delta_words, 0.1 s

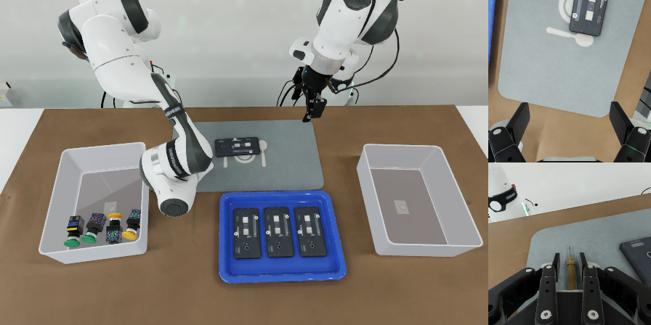R -162 833 669, -2 40 92, 99 16 -5, 30. L 177 658 663, -17 98 1, -27 -6 96, 87. Camera 853, 2 81 58, 100 -2 0

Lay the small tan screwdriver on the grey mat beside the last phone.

R right 2 up 34 near 8 tipnear 1 open 1 L tipaway 0 open 1
